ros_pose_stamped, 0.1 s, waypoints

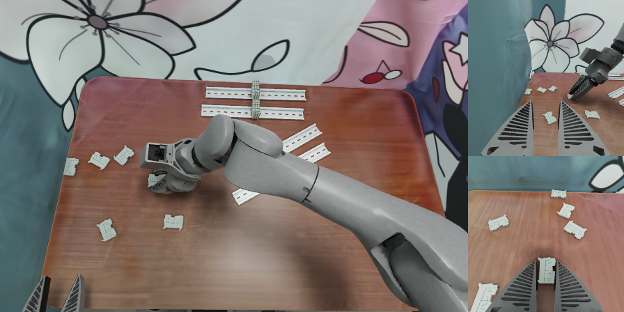R 515 99 18, 6 54 -84, 99 -11 0, 34. L 300 246 156, 93 -8 -36, -8 -100 0, 50. Camera 325 -40 724, 31 -9 -95, -12 -99 5
right_pose: {position: {x: 0.5145, y: 0.0990, z: 0.0181}, orientation: {x: -0.716, y: -0.638, z: -0.210, w: 0.188}}
right_gripper: {position: 0.0339}
left_pose: {position: {x: 0.3005, y: 0.2457, z: 0.1559}, orientation: {x: 0.823, y: -0.035, z: 0.567, w: 0.024}}
left_gripper: {position: 0.0501}

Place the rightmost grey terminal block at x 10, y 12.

right_pose: {position: {x: 0.5142, y: 0.0991, z: 0.0247}, orientation: {x: -0.714, y: -0.641, z: -0.210, w: 0.187}}
right_gripper: {position: 0.0304}
left_pose: {position: {x: 0.3004, y: 0.2457, z: 0.1557}, orientation: {x: 0.823, y: -0.034, z: 0.567, w: 0.023}}
left_gripper: {position: 0.0506}
